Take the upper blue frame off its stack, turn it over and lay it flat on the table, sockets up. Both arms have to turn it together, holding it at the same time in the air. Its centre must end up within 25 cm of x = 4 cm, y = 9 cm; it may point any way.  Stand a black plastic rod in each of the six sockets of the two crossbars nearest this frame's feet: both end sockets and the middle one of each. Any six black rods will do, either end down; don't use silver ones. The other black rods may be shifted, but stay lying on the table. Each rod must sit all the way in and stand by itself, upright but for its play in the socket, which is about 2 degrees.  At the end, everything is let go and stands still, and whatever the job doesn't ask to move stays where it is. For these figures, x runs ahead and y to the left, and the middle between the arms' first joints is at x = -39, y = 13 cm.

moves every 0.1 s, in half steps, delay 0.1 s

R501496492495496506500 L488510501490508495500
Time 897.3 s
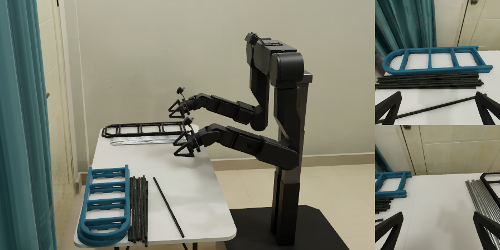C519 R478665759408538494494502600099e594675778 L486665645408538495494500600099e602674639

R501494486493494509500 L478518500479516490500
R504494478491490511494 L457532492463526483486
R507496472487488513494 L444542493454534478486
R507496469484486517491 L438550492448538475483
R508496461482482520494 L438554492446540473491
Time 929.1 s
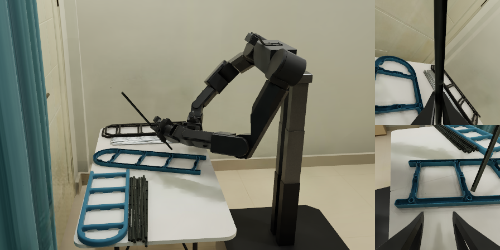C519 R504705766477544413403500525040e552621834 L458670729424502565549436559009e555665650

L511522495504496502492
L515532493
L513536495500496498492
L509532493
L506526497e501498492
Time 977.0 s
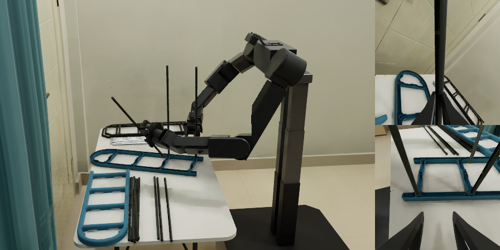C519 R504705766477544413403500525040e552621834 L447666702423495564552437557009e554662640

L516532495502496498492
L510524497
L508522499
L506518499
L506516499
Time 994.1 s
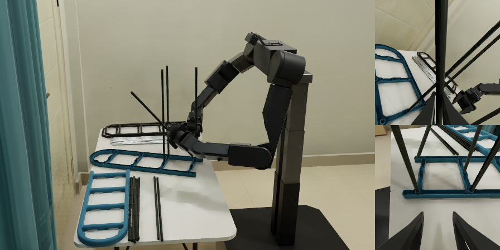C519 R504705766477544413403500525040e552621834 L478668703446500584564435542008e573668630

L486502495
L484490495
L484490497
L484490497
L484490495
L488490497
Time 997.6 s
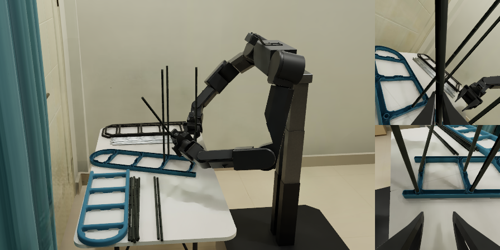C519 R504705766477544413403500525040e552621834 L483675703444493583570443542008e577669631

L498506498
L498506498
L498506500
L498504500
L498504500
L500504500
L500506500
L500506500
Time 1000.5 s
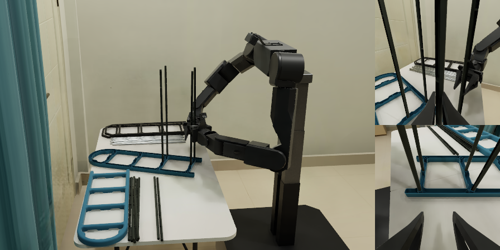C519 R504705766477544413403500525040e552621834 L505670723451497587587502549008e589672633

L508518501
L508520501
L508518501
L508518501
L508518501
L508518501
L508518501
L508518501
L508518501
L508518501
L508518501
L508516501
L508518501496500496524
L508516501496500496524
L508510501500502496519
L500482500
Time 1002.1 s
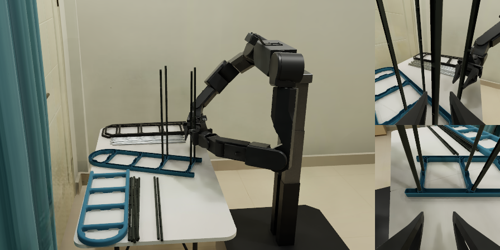C519 R504705766477544413403500525040e552621834 L507675723451501587587499549031e590672633

L494480497
L494482497
L494488497
L511490473
L525492452
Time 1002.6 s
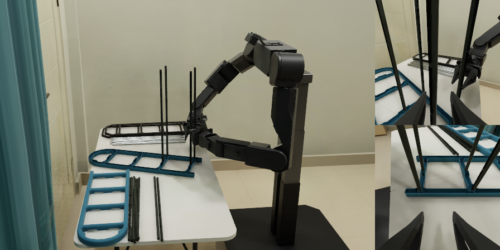C519 R504705766477544413403500525040e552621834 L508673721452499588588500548032e591670628

L525506426490500499500
L520518413484500497500
L493524403468502495500
L471532399457504490500
L450530393451506491500
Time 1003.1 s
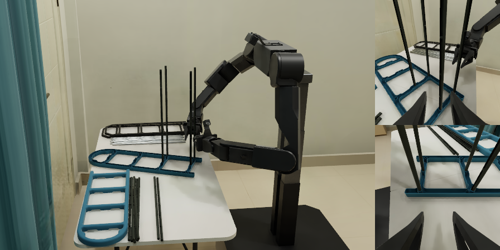C519 R504705766477544413403500525040e552621834 L510679701456522587590504544032e591664615

L436532386447504491500
L435546379441504489496
L435556378437504484500
L435554379437506482500
L435554379439506484500
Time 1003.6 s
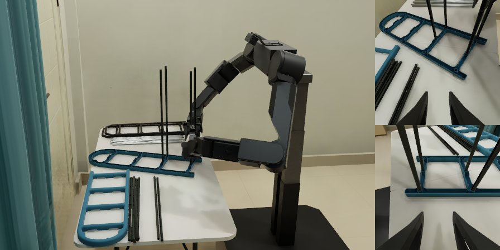C519 R504705766477544413403500525040e552621834 L495689672466568565593516532028e574649601

L435558378439504482500
L437562374435504482500
L437562374437504482495
L439560382442502481495
L445568403450502481500
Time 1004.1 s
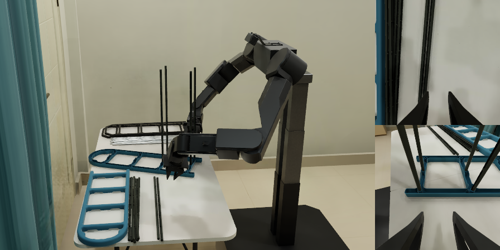C519 R504705766477544413403500525040e552621834 L477703636480597512597518515023e552635601

L453574423459504484500
L476576452479500488500
L492570473495496491500
L501544486497498494500
L508522501497498494500
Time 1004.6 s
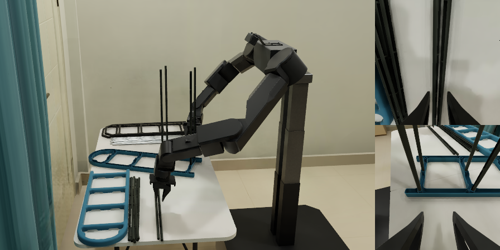C519 R504705766477544413403500525040e552621834 L473716625486599499598514512023e540630607

L495504510
L495502516
L497502516
L499504516
L499504512
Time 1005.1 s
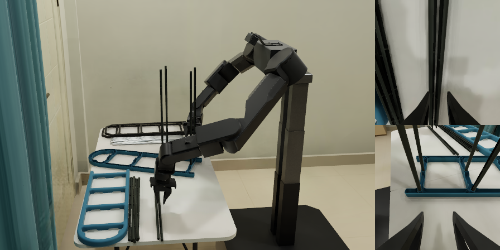C519 R504705766477544413403500525040e552621834 L472716626487599499598513512023e539630608

L499502506
hold
hold
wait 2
L492502499494504501500
L484504501488506503500
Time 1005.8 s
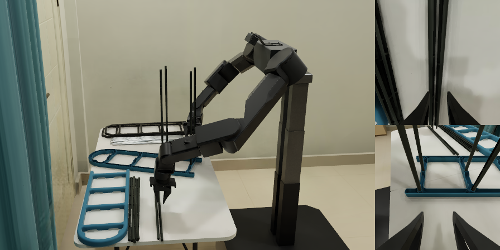C519 R504705766477544413403500525040e552621834 L472717626486599497598514511023e538630609

L482504504486506503500
L482504504486506503500
L504518500490504497500
L526530498495502493500
L524526498497502494500
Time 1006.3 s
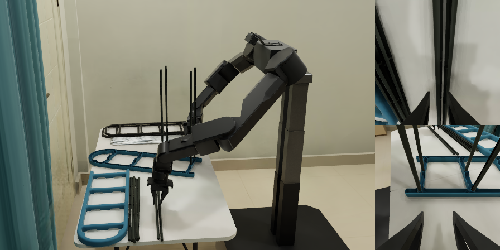C519 R504705766477544413403500525040e552621834 L469718626485598488599515506023e535630613

L518518500
L510510499
L506506501
L506506501
L506506501
L506506501
L506504503
L504504502
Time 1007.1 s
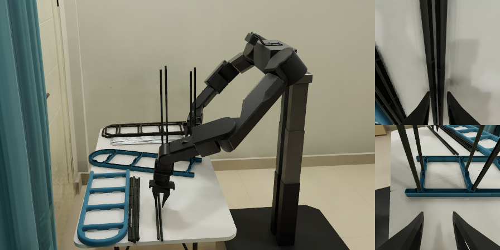C519 R504705766477544413403500525040e552621834 L471720626487598488599514506023e535631613

hold
hold
hold
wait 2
L502502502502500500500
L505506507504500500500
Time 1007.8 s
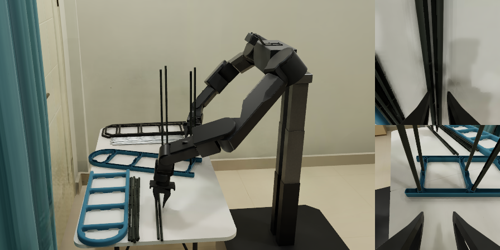C519 R504705766477544413403500525040e552621834 L472721627487598488599513505023e536631613

L509510509506500499500
L511510511508500497500
L509508509506500499500
L509508511506500499500
L511510513508500499500
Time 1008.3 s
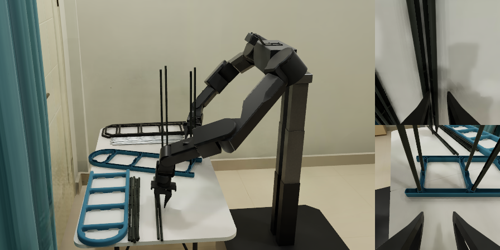C519 R504705766477544413403500525040e552621834 L473723629488599493599512505023e536632613

L509508515510500499500
L513512511508500497500
L513512509506498497500
L509508509506498499500
L507508509506500501500
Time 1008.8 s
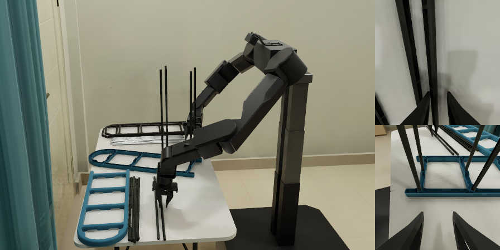C519 R504705766477544413403500525040e552621834 L475724632489599499599511506023e537633614

L507506507504500500477
L508506503502498498477
L506506501502498500491
L504504502502498500492
L504506502502498500492
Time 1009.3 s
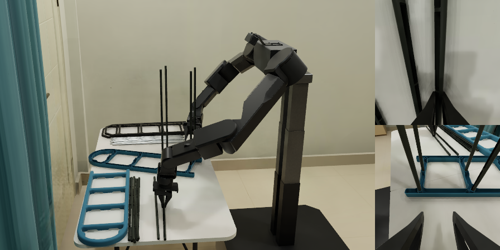C519 R504705766477544413403500525040e552621834 L475725632489599500599511506009e537633613

L506506503502498500492
L504504502
L506506503
L506506501
L506506501
L506506501
L506506501
L506506501
L506506501
L506506501
L506506501
L506506501
L506506501
L506506501
L508484501
L512462499
L490440517512496503492
L463426527520490506492
L452424544524486506492
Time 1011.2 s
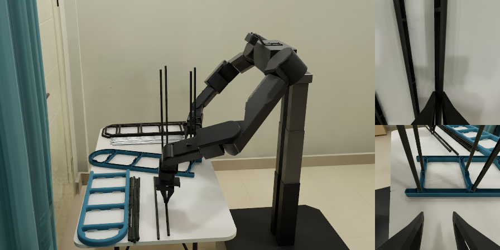C519 R504705766477544413403500525040e552621834 L477718637492600506599507510009e539633611

L443418549525484508492
L440416563531484509492
L441414569535482507492
L436406562537478507492
L432402558539476508492
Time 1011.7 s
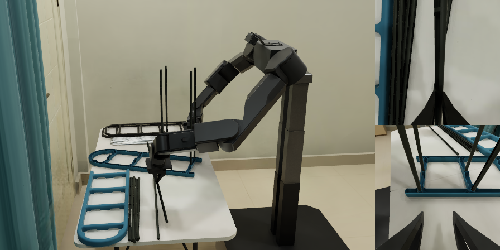C519 R504705766477544413403500525040e552621834 L465699653486594532596506527009e537633613

L431398556546470506492
L428394558550468505492
L431396554556468505492
L433396552560464506492
L440406541562462506492e507534531
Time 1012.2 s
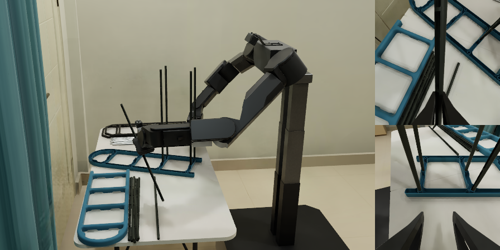C519 R504705766477544413403500525040e552621834 L448673668468570564584489553009e536635618

L448412537562466508492
L462432537566466506492
L467440533562466506492
L477454528560466506492
L485464529560468508492
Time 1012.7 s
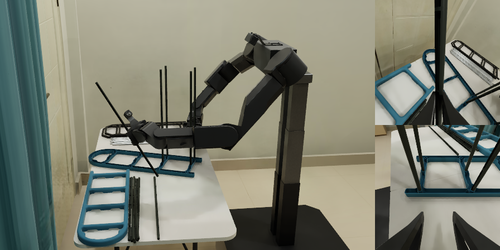C519 R504705766477544413403500525040e552621834 L437658676442527577565459564009e540646627

L496480526552472505492
L500490522544476504492
L503500516534482503492
L505514511526486500492
L508526501514492499492
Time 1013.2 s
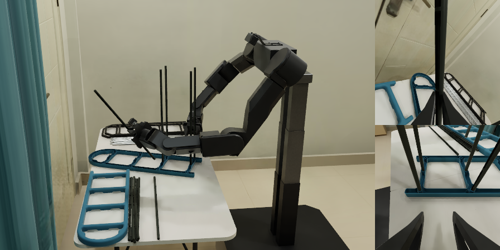C519 R504705766477544413403500525040e552621834 L437658683427498568554438557009e547656638

L511538495502498496492
L509544489
L509544487500498496492
L505534486
L503518488
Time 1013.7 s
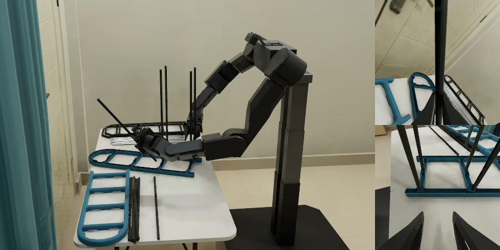C519 R504705766477544413403500525040e552621834 L439666683426499568552436556009e548658639

L499504490
L499500490
L499500490
L499500490
L499500490
L499500490
L499500490
L499500494
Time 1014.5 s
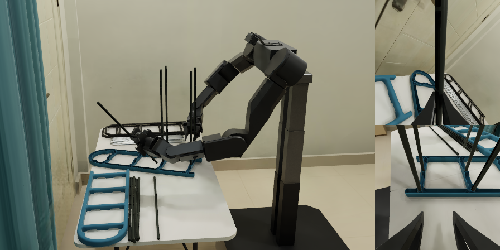C519 R504705766477544413403500525040e552621834 L439666682426499567552436556009e549658639

hold
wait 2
L508512499502498500492
L514524499504498502492
L522534500504496502492
L520540496504496500492
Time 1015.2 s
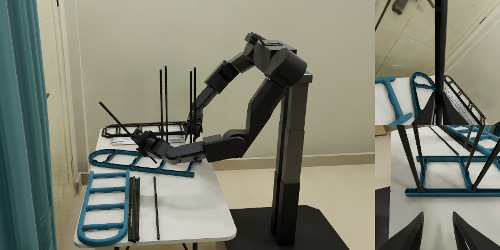C519 R504705766477544413403500525040e552621834 L441669682425495566553436556009e550659639

L518530498504498500492
L511524495502496500492
L508512497
L506512499
L502506500
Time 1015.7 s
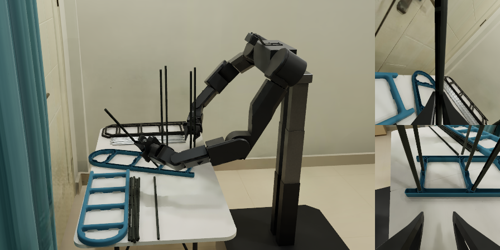C519 R504705766477544413403500525040e552621834 L443673682424493564553436556009e553661639

hold
hold
L504510498502498498492
L504516496
L506520497500498498492
L504520498
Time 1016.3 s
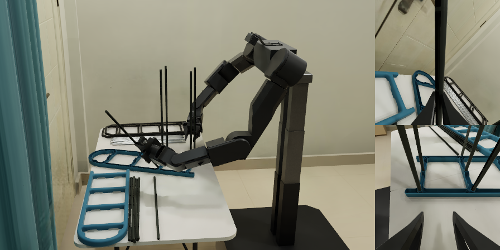C519 R504705766477544413403500525040e552621834 L444674681423493563552435556009e553661639

L502514496500496498492
L500514496
L500512496500498498492
L498514496498498496492
L498510496
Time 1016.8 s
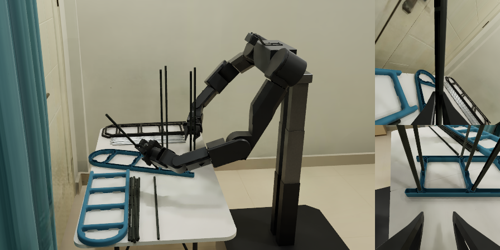C519 R504705766477544413403500525040e552621834 L444676680422493562550435557008e553661639

L500508498
L500508498
L500508500
L500506500
L500506498
L500506500
L502506500
L502506498
L502504498
L502504500
L502504500
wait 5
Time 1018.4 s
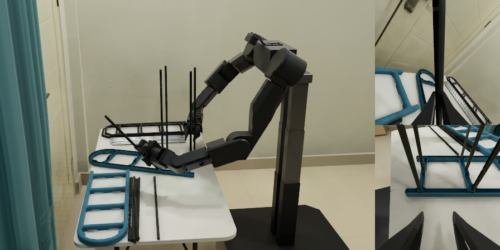C519 R504705766477544413403500525040e552621834 L443677680421494561549435557009e553661639

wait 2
L498488520491506505492
L494476540481514508492
L511464553476514516492
L529460555474508522492
L547462555476506526492
L553462561475508528492
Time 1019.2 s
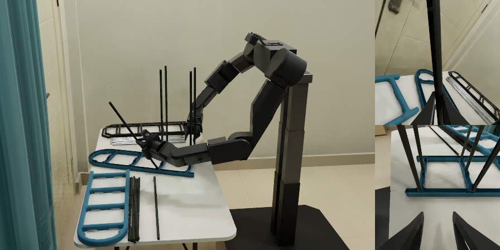C519 R504705766477544413403500525040e552621834 L447670689425497566560455566009e556663639

L554470563475508528492
L556476565476508526492
L554486563476510522491
L553492561478510520491
L547502555480508518491
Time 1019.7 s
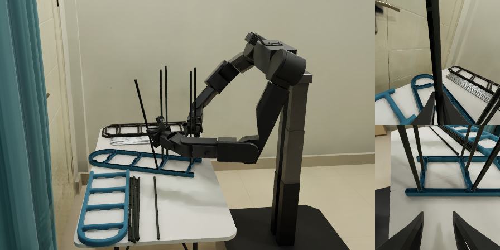C519 R504705766477544413403500525040e552621834 L458664702429496570570486570009e563667640

L546508550483506514491
L537514540487506509491
L529518533489506505492
L516520520496504504492
L509520509
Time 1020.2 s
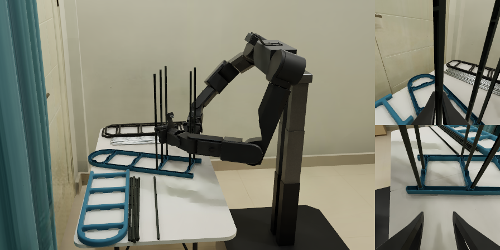C519 R504705766477544413403500525040e552621834 L464667709430497572572500570008e566668641

L505522507500502498492
L505528507
L505528509
L505528507496502496492
L505526507497502494492
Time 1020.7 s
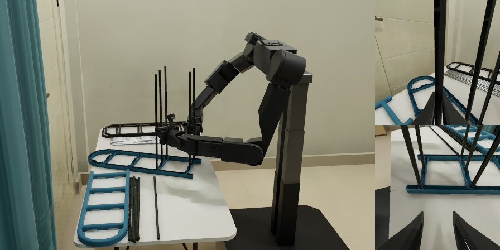C519 R504705766477544413403500525040e552621834 L465667709431494572572501569008e567668641

L505526507497502494492
L505526507497502494492
L505526507497502494492
L506526505497502494492
L506526505497502494492
L505526507497502494492
L504526504497502494492
L506526505497502494492
L505526507497502494492
L506526505497502494492
L506526505497502494524
L505528507497502494524
L505520507500502496519
L498482504
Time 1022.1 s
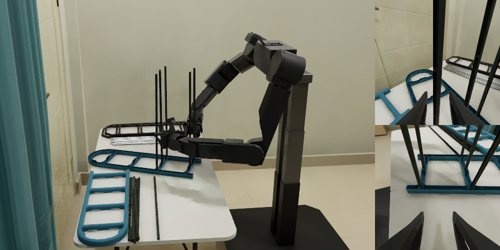C519 R504705766477544413403500525040e552621834 L466675709431500572572498569031e567669641

L492468503503500506500
L492472503
L494478503
L513484485
L531492467
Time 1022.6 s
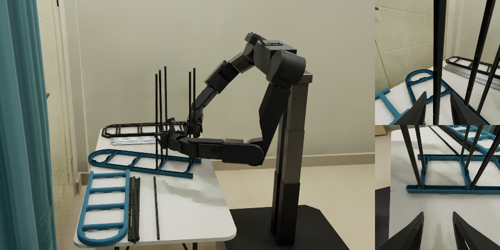C519 R504705766477544413403500525040e552621834 L466671710431498572572499569032e569669638

L546508442492502499500
L549526422487502493500
L529528408471504489500
L513534405455510486500
L497534397449512485500
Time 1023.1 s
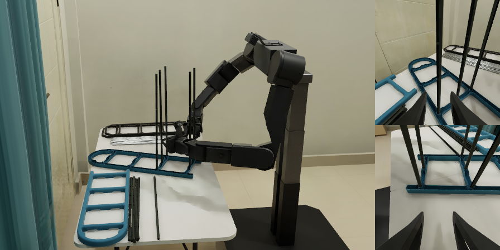C519 R504705766477544413403500525040e552621834 L476679690438524575578508562032e573664623

L488532394445514487500
L487540396441516483496
L489554397438516476500
L488560390438514476500
L486558388438514476500
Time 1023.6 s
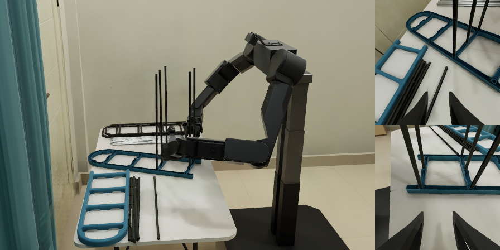C519 R504705766477544413403500525040e552621834 L474688667455565561588522542028e563651609

L488562386436514476500
L489560384438514476500
L493562385438514474495
L491566381436512474495
L491572397448508477500
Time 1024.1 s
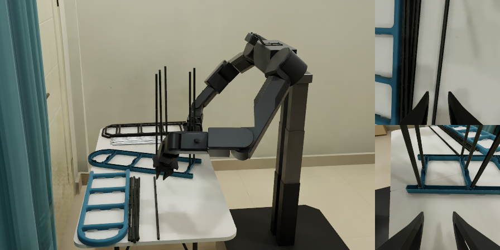C519 R504705766477544413403500525040e552621834 L470703635479597512597520513022e546636606

L491578419460508480500
L496576459479504486500
L498566482495498491500
L503540486497498494500
L507518491497498494500
